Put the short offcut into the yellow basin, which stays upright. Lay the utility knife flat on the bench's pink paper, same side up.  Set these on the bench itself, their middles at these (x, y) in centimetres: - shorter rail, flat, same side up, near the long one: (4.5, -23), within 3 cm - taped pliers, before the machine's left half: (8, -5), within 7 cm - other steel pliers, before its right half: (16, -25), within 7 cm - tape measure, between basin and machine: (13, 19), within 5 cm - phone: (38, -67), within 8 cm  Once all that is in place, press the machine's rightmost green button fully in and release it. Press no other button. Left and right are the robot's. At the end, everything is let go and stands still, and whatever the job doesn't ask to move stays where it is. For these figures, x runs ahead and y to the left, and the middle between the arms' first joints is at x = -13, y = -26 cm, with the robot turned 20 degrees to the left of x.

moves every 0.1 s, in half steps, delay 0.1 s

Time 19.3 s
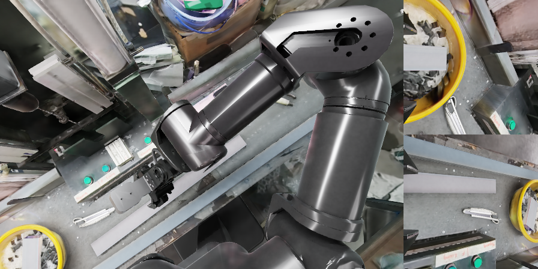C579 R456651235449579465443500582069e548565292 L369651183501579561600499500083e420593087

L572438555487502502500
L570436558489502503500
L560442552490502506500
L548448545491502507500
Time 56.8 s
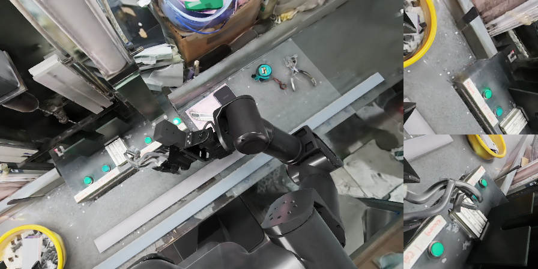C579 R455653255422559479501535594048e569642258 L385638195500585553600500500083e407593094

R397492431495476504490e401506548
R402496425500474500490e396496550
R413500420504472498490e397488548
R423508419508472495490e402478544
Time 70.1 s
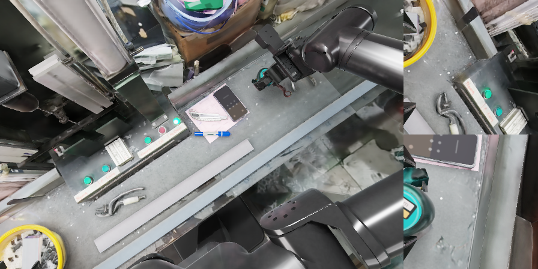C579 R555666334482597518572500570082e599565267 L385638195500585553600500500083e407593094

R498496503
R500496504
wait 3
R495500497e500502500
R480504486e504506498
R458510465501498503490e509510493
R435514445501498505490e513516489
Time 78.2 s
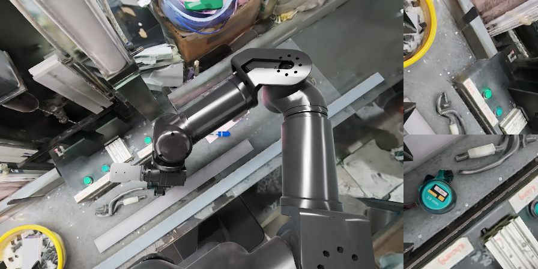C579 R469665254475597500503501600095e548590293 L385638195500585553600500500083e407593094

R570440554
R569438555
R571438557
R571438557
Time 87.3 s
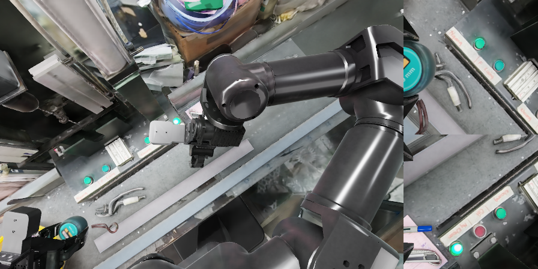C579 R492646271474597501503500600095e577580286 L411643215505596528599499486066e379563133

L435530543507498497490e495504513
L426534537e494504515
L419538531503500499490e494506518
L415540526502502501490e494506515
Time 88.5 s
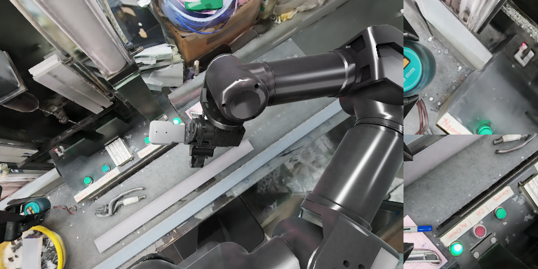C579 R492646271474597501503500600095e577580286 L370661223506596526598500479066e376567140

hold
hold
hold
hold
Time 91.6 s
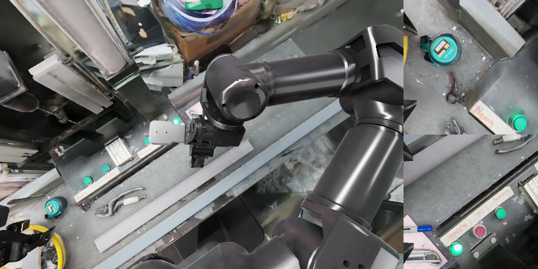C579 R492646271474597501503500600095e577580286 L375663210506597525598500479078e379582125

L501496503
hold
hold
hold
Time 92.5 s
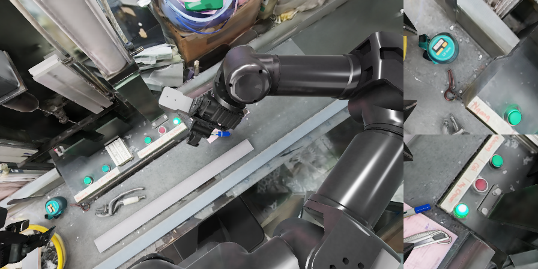C579 R503665303475596511557505582095e587584280 L375662210506597525598500479078e380584124

R702648661501588487500e565522446
R661600594503556488500e541512462
R575546531500522493500e516504484
R517512503
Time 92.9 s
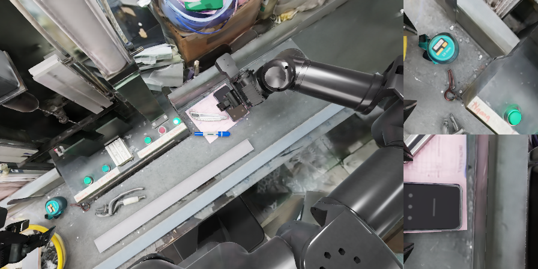C579 R528681320486597520581500558095e595587273 L375662210505597525598500479078e380584124

hold
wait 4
R497512498
R498524499
R501532498
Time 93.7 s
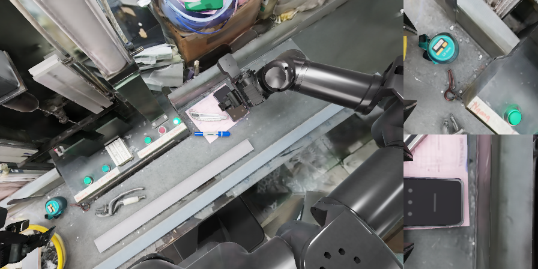C579 R527683321485597519581500559095e595587274 L375662210505597525598500479078e380584124

R502534497
R500532496
R502522497
R502514497
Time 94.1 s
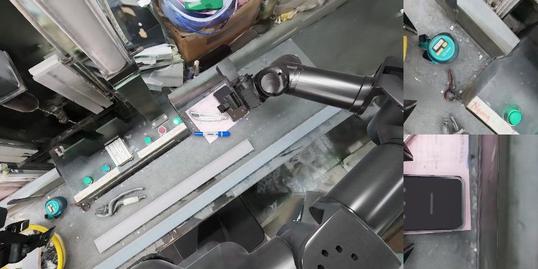C579 R527688320486597519581500559095e594588275 L375662210505597525598500479078e380584124

R501508498501500498460
R501506498500500500460
R503504499500500500468
R501502498500500500480
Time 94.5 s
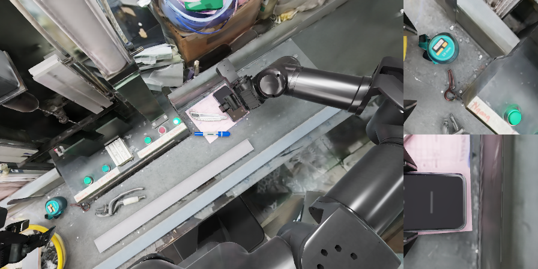C579 R527689320486597519581500559075e593588275 L375662210505597525598500479078e380584124

R501502498500500500479
R503502499500500500479
R505486496
R507468492
R520440491502504501490
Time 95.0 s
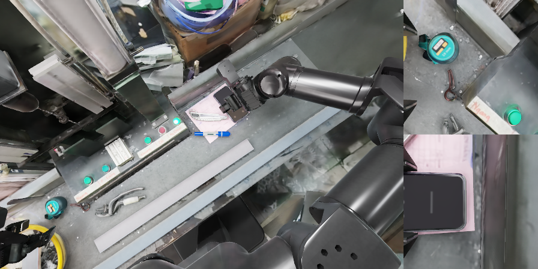C579 R529687319487597518581500559075e596588273 L375662210505597525598500479078e380584124

R528420496503506502490
R554424504502514501490
R570432512502520501490
R573444514502520501490
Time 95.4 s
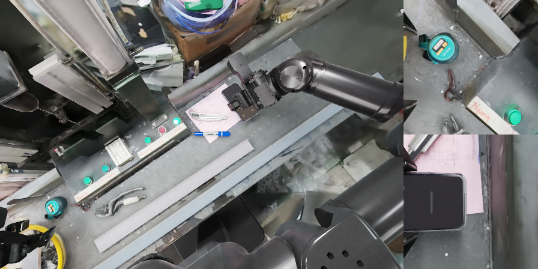C579 R539674318488597519586500551075e602585265 L375662210505597525598500479078e380584124

R563450512503516502490
R533470511504510500490
R512486507
R496494502
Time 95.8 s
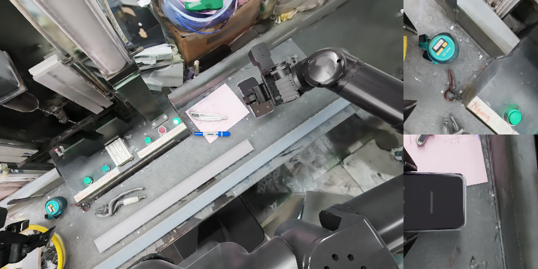C579 R547668319490597521589499545075e607584259 L375662210505597525598500479078e380584124

R496496502
R498496503
R498496503
R499496502
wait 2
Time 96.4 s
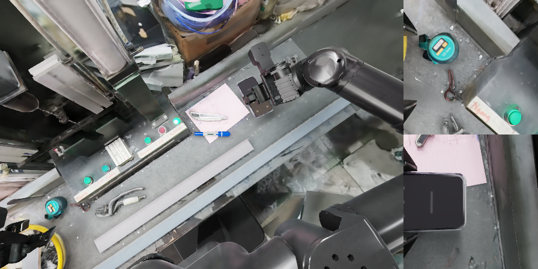C579 R547668319490597522589500545075e607584259 L375662210505597525598500479078e380584124

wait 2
R509508512499502502490e497500505
R535526542499508502490e492498514
R568548573498516499490e483498525
R587560580499518497490e480502530
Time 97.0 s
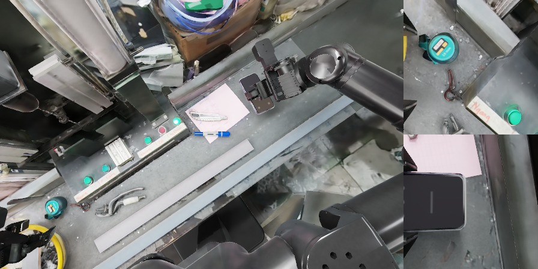C579 R553672327489597522592501540075e606584261 L375662210505597525598500479078e380584124

R587560568499514497490e482504526
R566544542498510496490e486504520
R530522516e491502511
R503508502
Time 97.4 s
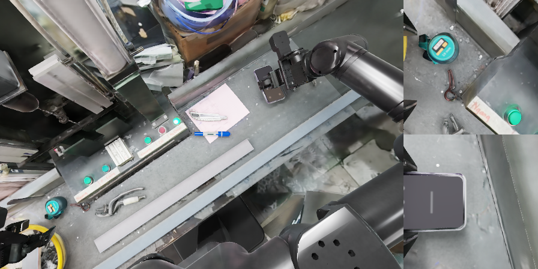C579 R566680337493597523594499533075e603584264 L375662210505597525598500479078e380584124

hold
hold
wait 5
R500512500
R500524500
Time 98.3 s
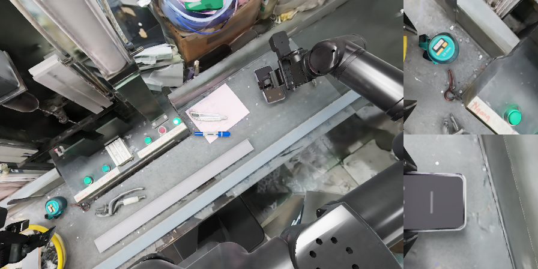C579 R565680338492597523594500533075e602585265 L375662210505597525598500479078e380584124

R502532497
R505532496
R504532498
R504530498
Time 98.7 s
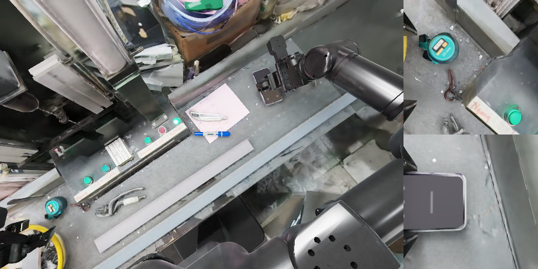C579 R565686338492597523594500533075e602586266 L375662210505597525598500479078e380584124

R502522497
R504514498
R503506499500500500514
R503504499500500500514
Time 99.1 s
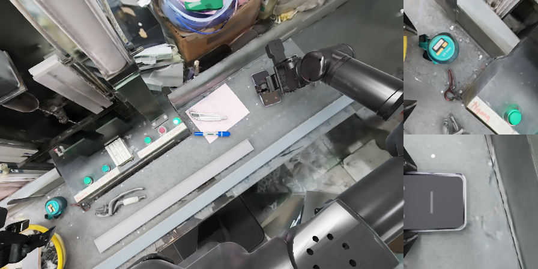C579 R565689337492597523594500533080e601586267 L375662210505597525598500479078e380584124

R503502499500500500512
R504502498
R504502498
R504502498
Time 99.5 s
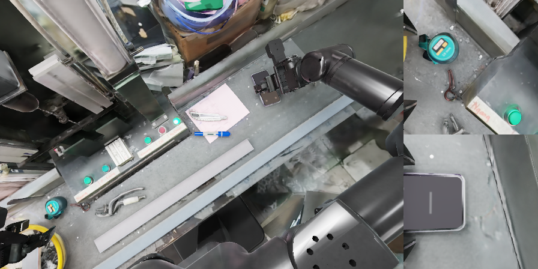C579 R565689337492597523594500533088e601586267 L375662210505597525598500479078e380584124

R504502498
R504484498
R501468498
R508438510502504501460
R519420516503508502460
R545422529506520501460
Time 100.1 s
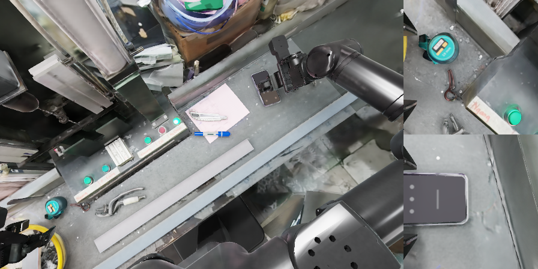C579 R568680337493597522595500531059e603585265 L375662210505597525598500479078e380584124

R565434536506528501473
R567446536504528500485
R560454531504526500494
R531472518503514502500
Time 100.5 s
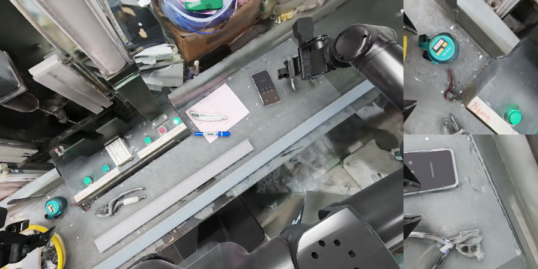C579 R580669343497597526599499513033e605583262 L375662210505597525598500479078e380584124

R510488506
R497496501
R499496502
R499496502
R498496503
R499498502
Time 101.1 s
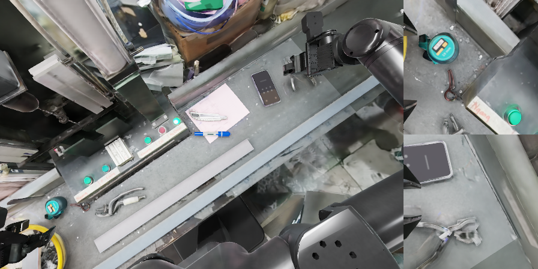C579 R581668344497596527599500511033e605582262 L375662210505597525598500479078e380584124

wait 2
R509512508502510501500e499502502
R539536524503530502500e496504507
R576558529505546499500e493508512
R578556518503540495500e494508510
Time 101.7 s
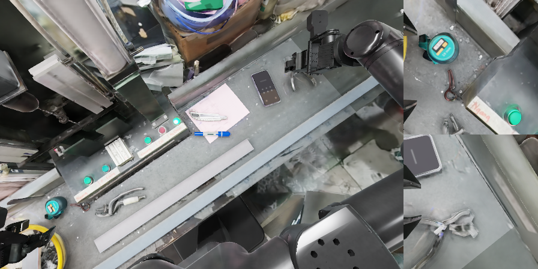C579 R590674350502595531599501489033e605583262 L375662210505597525598500479078e380584124

R542532500498520496500e497506505
R509512496
hold
hold
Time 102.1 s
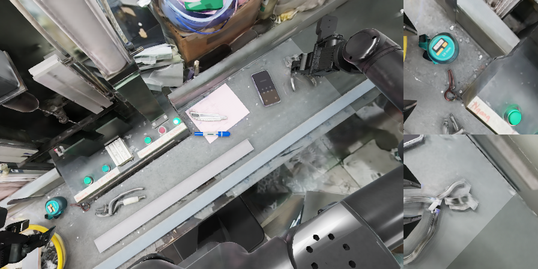C579 R593676350505595530599500483033e604584263 L375662210505597525598500479078e380584124

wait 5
R498512503500504500500
R495524504500508500500
R496524502501508498500
R501526498
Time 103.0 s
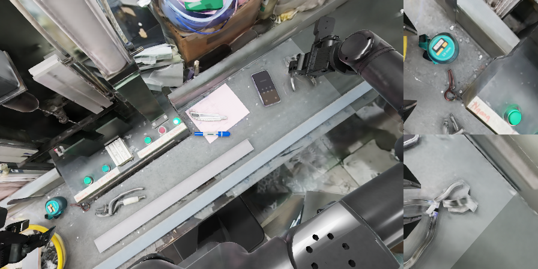C579 R593680351507595531598500479033e603585265 L375662210505597525598500479078e380584124

R499530497
R498534496
R502534497
R504522498
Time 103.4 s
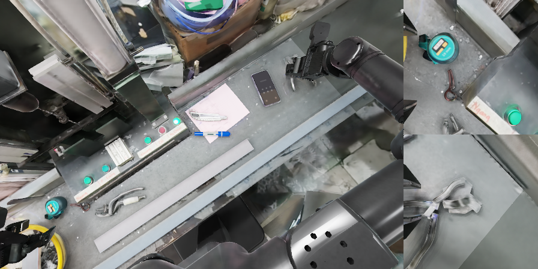C579 R592685351507595531598500479033e602586266 L375662210505597525598500479078e380584124

R504512498
R503508499
R503508499500500500467
R503504499500500500467
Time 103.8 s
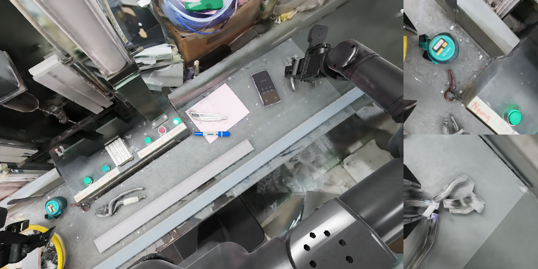C579 R592687351507595530598500479016e602587266 L375662210505597525598500479078e380584124

R503502499500500500479
R503502499500500500490
R503502499500500500490
R501502498500500500490
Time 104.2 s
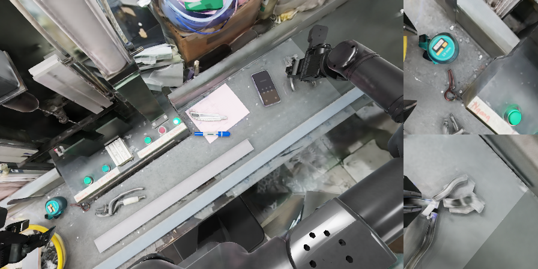C579 R592687351506595530598500478011e602586266 L375662210505597525598500479078e380584124

R501484498
R501468498
R491440495500496500490
R480418490502490501490
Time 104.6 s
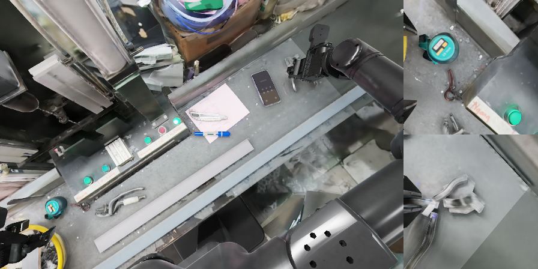C579 R593682349507596528598498480011e603585264 L375662210505597525598500479078e380584124

R457420474503480502490
R443430459503472502490
R442446456502472501490
R452450464503476502490
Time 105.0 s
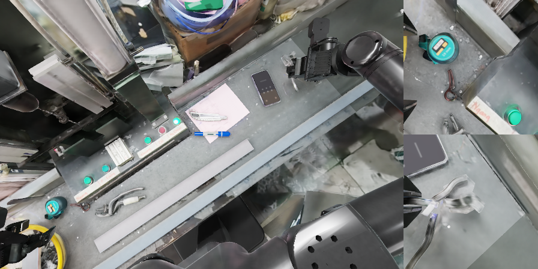C579 R583669341502596529600499496011e608581257 L375662210505597525598500479078e380584124

R474470482503486502490
R492486498
R501494503
R498494503
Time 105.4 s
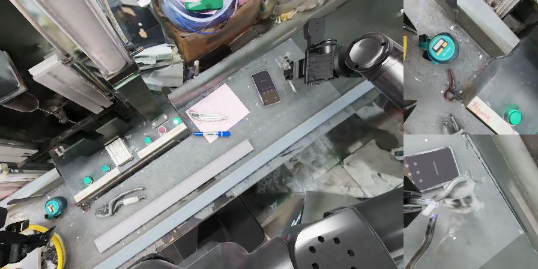C579 R580666338499595530600500503011e609579254 L375662210505597525598500479078e380584124

R498494503
R498494503
R499496502
hold
hold
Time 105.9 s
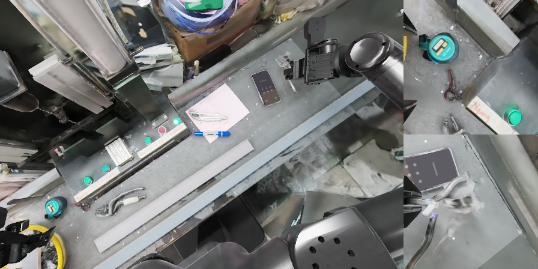C579 R579666339499595531600500503011e609579254 L375662210505597525598500479078e380584124

hold
R486498492498496499490e499500502
R446498465494482499490e499496502
R395496430488462500490e498492503
R365494391484446500490e497490505
R359490362483436497490e496490507
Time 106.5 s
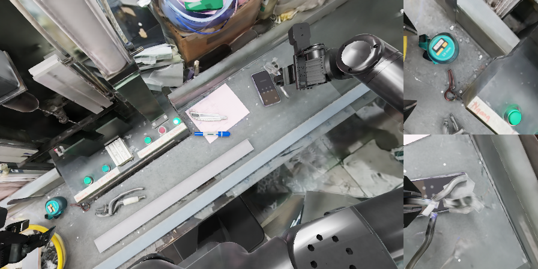C579 R562664326494597524597500525011e609578255 L375662210505597525598500479078e380584124

R369488340485432494490e496488507
R395488337486432492490e495488509
R425488345488436493490e495490509
R455490377491450492490e496494507
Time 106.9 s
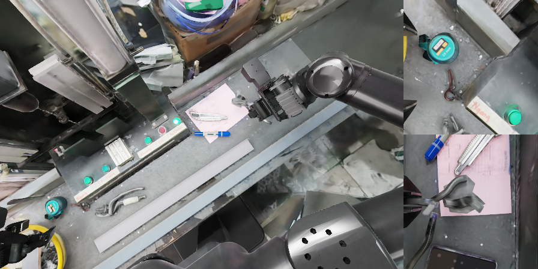C579 R540661292491599510572500569011e608576256 L375662210505597525598500479078e380584124

R476494423494470494490e497496505
R491500469498486499490e498498503
R499502490
R502502497
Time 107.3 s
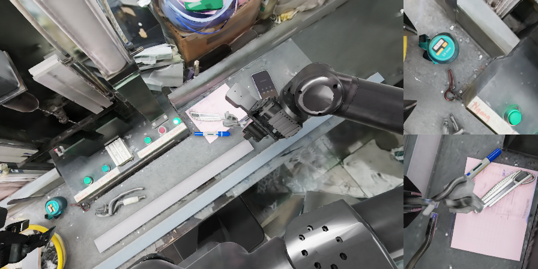C579 R538660285491599508565500576011e608575256 L375662210505597525598500479078e380584124

hold
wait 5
R494504499499498497490e494506510
R476516493499488497490e484518530
R451532480499476497490e469534551
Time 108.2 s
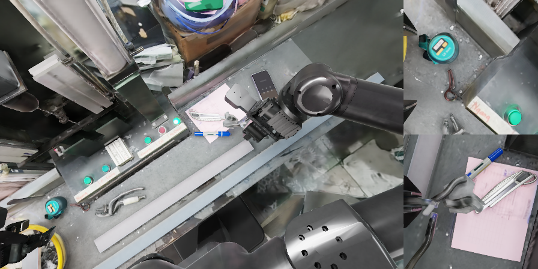C579 R536661285492599507563499578011e606578260 L375662210505597525598500479078e380584124

R428544469501464498490e453552570
R407552453500456500490e437572579
R389552440502452504490e421588578
R375550425501452510490e412604566
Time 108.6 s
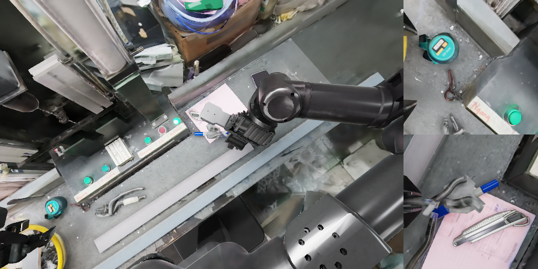C579 R519670279491599508538496592011e595590272 L375662210505597525598500479078e380584124

R371544404498456515490e407612550
R373532401499460518490e406610532
R383520400498466520490e409604516
R398508409498474520490e422590502
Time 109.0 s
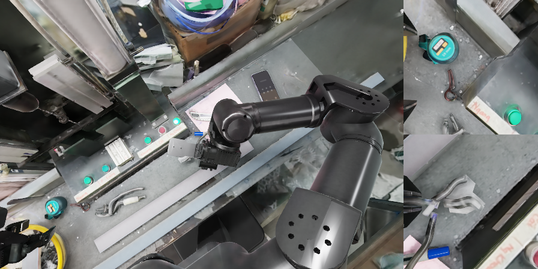C579 R494677261478597504512498599011e578609280 L375662210505597525598500479078e380584124

R423502426497480517490e440568495
R452498452498488511490e464542495
R480498479500496504490e486518496
R495500492
